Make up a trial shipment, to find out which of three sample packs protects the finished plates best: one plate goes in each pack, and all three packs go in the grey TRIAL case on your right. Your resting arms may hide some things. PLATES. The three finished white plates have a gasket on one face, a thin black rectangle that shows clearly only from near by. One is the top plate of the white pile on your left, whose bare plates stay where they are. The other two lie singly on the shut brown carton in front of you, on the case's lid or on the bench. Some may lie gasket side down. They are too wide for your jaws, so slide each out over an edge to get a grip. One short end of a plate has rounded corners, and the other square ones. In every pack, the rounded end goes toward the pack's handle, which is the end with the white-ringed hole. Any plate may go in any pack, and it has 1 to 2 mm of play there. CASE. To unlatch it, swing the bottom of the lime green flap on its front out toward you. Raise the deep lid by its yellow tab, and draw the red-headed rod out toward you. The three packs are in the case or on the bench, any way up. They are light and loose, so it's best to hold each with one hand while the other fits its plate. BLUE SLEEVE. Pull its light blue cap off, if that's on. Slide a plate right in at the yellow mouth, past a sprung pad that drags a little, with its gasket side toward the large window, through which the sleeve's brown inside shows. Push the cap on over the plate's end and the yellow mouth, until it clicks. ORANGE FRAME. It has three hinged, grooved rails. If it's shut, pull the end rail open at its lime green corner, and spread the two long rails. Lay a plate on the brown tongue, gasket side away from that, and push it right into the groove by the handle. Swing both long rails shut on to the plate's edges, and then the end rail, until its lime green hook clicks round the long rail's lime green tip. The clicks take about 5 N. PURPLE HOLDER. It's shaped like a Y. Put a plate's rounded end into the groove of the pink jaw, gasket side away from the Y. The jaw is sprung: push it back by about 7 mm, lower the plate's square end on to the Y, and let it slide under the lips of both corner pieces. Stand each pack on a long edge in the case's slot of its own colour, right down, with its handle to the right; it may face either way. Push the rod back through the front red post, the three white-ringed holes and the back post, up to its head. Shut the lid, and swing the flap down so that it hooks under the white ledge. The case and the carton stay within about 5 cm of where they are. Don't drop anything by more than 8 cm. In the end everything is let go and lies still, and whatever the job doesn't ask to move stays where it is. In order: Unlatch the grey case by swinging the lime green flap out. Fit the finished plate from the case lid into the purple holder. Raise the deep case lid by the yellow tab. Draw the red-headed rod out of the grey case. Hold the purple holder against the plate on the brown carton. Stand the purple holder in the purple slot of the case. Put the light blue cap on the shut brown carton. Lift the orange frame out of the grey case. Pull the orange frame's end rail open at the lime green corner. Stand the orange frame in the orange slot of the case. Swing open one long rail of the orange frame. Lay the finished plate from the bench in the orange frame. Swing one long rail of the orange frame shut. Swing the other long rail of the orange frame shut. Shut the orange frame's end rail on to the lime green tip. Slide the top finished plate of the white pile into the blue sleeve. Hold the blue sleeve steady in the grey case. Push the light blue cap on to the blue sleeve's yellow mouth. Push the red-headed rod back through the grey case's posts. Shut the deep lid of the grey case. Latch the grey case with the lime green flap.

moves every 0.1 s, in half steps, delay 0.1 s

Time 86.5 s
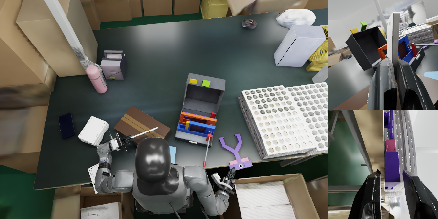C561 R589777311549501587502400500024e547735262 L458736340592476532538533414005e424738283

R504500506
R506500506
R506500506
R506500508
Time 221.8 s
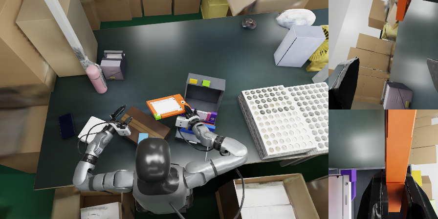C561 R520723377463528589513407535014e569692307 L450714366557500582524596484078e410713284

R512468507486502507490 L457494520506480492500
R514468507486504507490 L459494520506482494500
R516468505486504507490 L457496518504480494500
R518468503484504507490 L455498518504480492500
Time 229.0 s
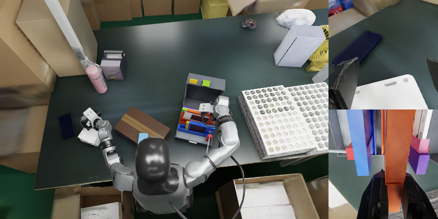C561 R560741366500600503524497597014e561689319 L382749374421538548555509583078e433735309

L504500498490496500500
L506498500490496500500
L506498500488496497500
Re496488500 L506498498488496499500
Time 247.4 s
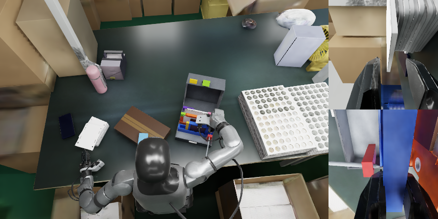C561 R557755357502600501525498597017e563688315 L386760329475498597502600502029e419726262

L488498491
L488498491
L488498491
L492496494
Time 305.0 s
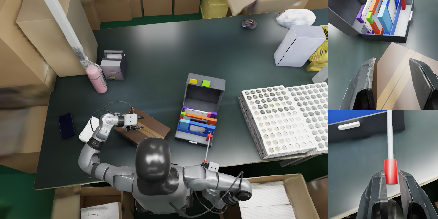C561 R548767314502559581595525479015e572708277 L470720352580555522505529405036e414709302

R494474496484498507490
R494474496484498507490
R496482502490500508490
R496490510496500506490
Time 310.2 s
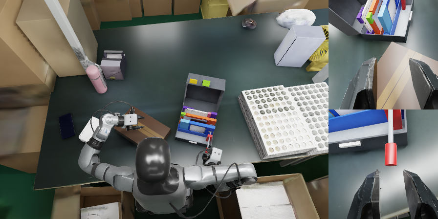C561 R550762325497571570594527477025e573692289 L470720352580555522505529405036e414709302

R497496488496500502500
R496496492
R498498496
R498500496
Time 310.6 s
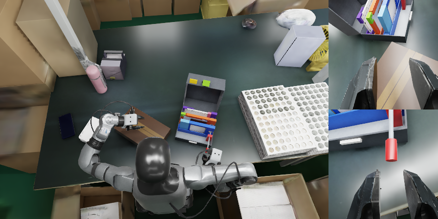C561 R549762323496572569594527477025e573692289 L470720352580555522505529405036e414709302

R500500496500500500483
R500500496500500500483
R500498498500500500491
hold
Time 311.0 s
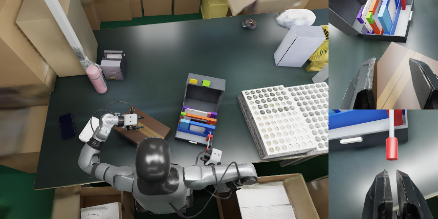C561 R549762323496572569594527477008e573692289 L470720352580555522505529405036e414709302

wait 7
R500506506
R501510514
R503510518
R505506522
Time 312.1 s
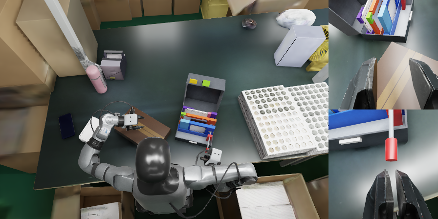C561 R549762324496573569594527477007e573692289 L470720352580555522505529405036e414709302

R507502522
R509500526
R509500526
R507500528
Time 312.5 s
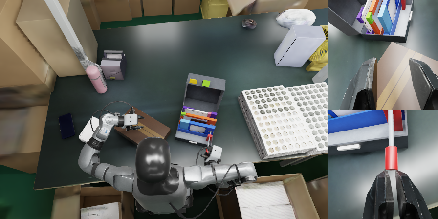C561 R550763328496573568593527477007e573691290 L470720352580555522505529405036e414709302

R509498528
R511498529
R507498520
R507498520
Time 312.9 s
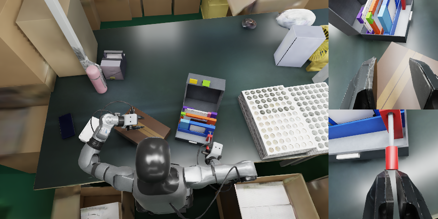C561 R551763331496573568593527477007e572690291 L470720352580555522505529405036e414709302

R505498522
R507496522
R507496522
R507496522
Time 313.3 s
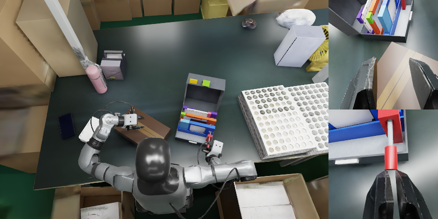C561 R552763333496574568593527476007e572689291 L470720352580555522505529405036e414709302

R505496522
R505496520
R505496518
R505496520
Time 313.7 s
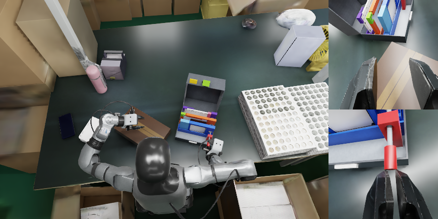C561 R553763335496574567593527476007e572689292 L470720352580555522505529405036e414709302

R505494520
R505494520
R505494520
R505494520
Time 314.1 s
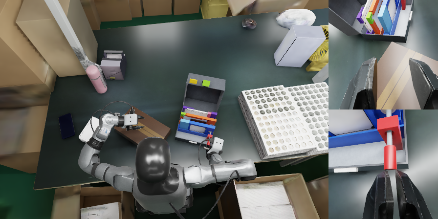C561 R553763337496574567593527476007e572689292 L470720352580555522505529405036e414709302

R505494520
R505494520
R505494520
R505494520
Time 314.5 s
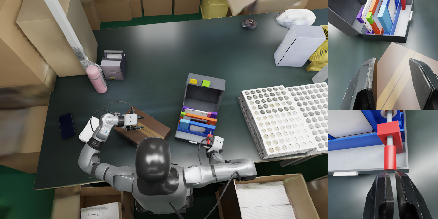C561 R554763339496574567593527477007e572689292 L470720352580555522505529405036e414709302

R503494520
R503494516
R501494514
R499494512
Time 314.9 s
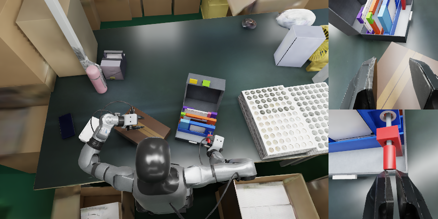C561 R554763340496574567594526477007e572689292 L470720352580555522505529405036e414709302

R499494512
R501494512
R502496510
R500498506
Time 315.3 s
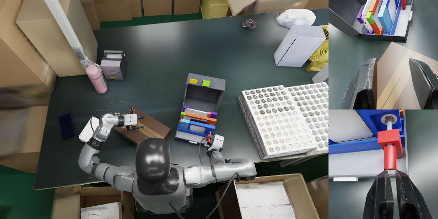C561 R554762341496573568594527477007e572689292 L470720352580555522505529405036e414709302

R498498504
hold
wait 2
R500492490
R499486480
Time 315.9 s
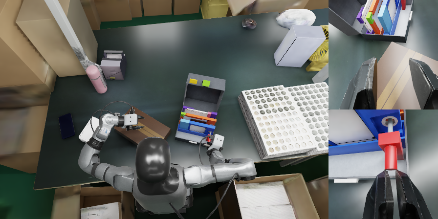C561 R554762341496573568594527477007e572689292 L470720352580555522505529405036e414709302

R499480470
R494482466
R499478478506494494540
R503478488513490489540
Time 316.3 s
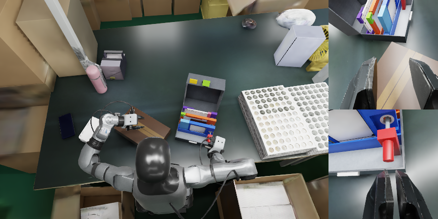C561 R555759337497572569594526476014e571685292 L470720352580555522505529405036e414709302

R508464502521486481539
R510450510527484475520
R507434526531486473508
R502424538533488473500
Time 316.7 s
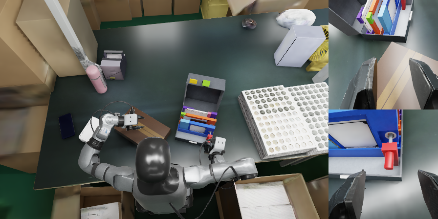C561 R556752339499563578597518487059e570683292 L470720352580555522505529405036e414709302

R495412556533492475500
R487402569535494478500
R481402577531498479500
R476410579527500481500
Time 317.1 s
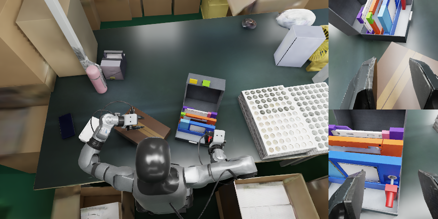C561 R555733351504541591600503494060e568678292 L470720352580555522505529405036e414709302

R476418581521504485500
R478426581517506487500
R476434581514508491500
R478440579512508493500
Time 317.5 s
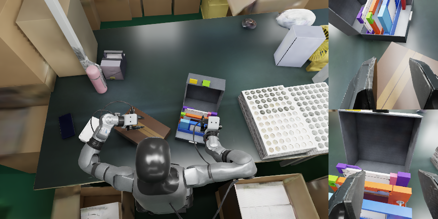C561 R550721364508530595600498493060e567678293 L470720352580555522505529405036e414709302

R481444575510508492500
R485444571510510490500
R489458556506508492500
R498470540502508492500
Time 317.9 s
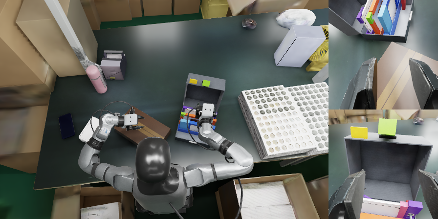C561 R545712377511525596599497489060e571690299 L470720352580555522505529405036e414709302

R503478530502508494500
R499478530504506496500
R497480530504506498500
R501480522504504496500
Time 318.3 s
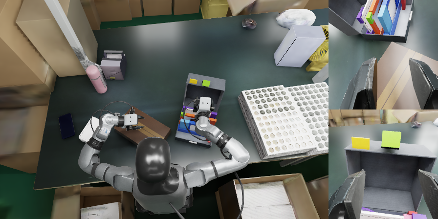C561 R544710383515524596599495486060e570696305 L470720352580555522505529405036e414709302

R499480524504504498500
R497480528504504498500e487526529
R492478534504506500500e480530537
R497474532504506498500
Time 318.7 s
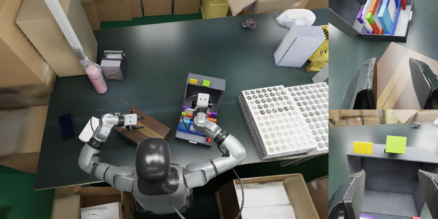C561 R542709387516525595599495485060e568699310 L470720352580555522505529405036e414709302

R499468532506508498500
R497476528506506498500
R495484530502506500500
R495484530
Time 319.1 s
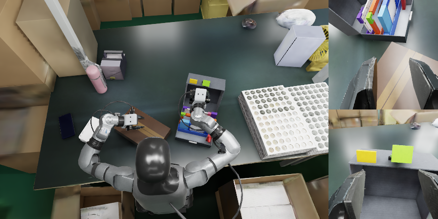C561 R540707392518525595598495482060e564702316 L470720352580555522505529405036e414709302

R491484532502504502500
R493486532502506502500e473512531
R491484532502506502500e471512531
R493484528
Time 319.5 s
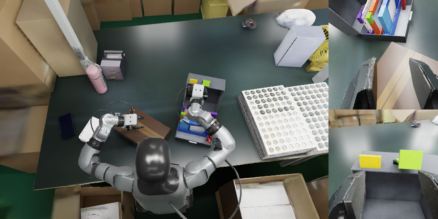C561 R537708397520528594598496481060e560703320 L470720352580555522505529405036e414709302

R499480524504504502500
R495484522502502504500
R489490522500502504500
R489490520
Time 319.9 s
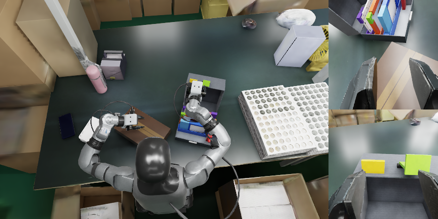C561 R537708401522529593598497478060e556704324 L470720352580555522505529405036e414709302

R489492518500502502500
R491488518
R491488516502500504500
R491488514
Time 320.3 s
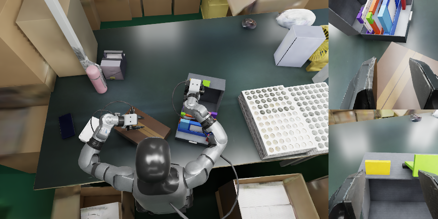C561 R535710404523532592597497477060e553704326 L470720352580555522505529405036e414709302

R491486514502500504500
R490482510
R492482510
R492486508
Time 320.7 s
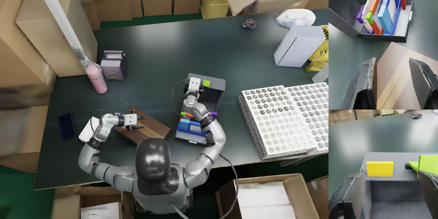C561 R535711405523534591597498476060e552704327 L470720352580555522505529405036e414709302

R490486510504498502500
R490484510
R489484512502500504500
R489484512
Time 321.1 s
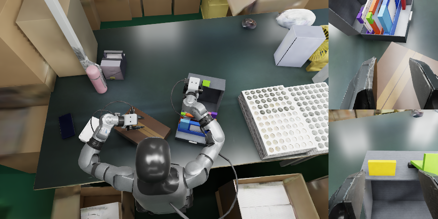C561 R534712406523535591597499476060e551704328 L470720352580555522505529405036e414709302

R492486510
R490488510
R490486510504498502500
R490484510
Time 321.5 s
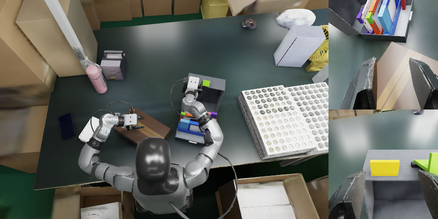C561 R533714408523537590597499476060e549704329 L470720352580555522505529405036e414709302

R492480508
R490478506
R492478506
R492478504
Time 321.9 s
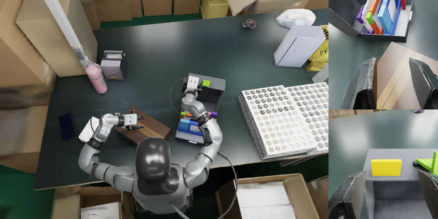C561 R533714408523538590597499476060e548704329 L470720352580555522505529405036e414709302

R492476504
R492476504
R494482502
R496488502
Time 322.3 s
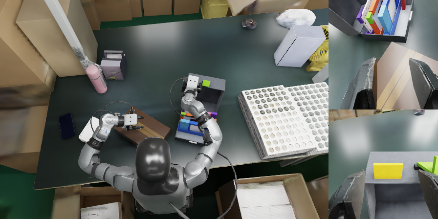C561 R533713409522536590597500476060e548704330 L470720352580555522505529405036e414709302

R496492502
R500496500
hold
hold
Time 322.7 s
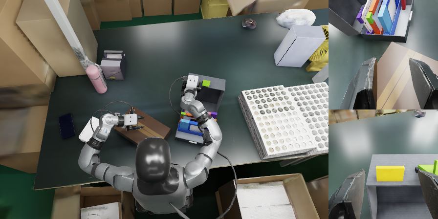C561 R532711409522535591597501477060e548703330 L470720352580555522505529405036e414709302

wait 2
R504506504
R504510508
R505514512
R501516512
R500514510
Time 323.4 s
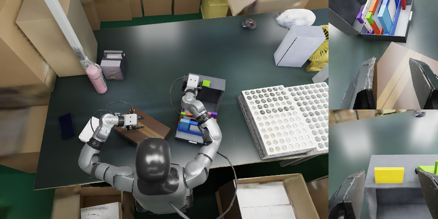C561 R533712410522535591597501476060e548704330 L470720352580555522505529405036e414709302

R500510508
R500508508
R500508508
R500508510
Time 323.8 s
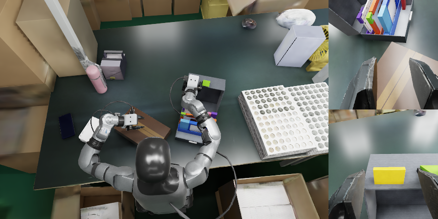C561 R533714411522535591597501476060e547704330 L470720352580555522505529405036e414709302

R498506510
R500506510
R500504508
R498502506
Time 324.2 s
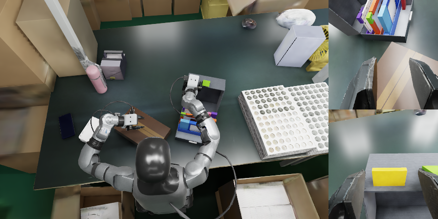C561 R534716413522536591597501476060e546704331 L470720352580555522505529405036e414709302

R496502506
R496504508
R498504508
R498502506
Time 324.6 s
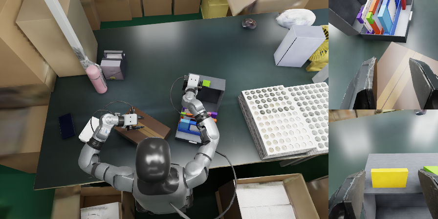C561 R534717414522536591597501476060e545705331 L470720352580555522505529405036e414709302

R498500504500498500470
R496500504500498500470
R496500504500498500482
R500500502498502498491
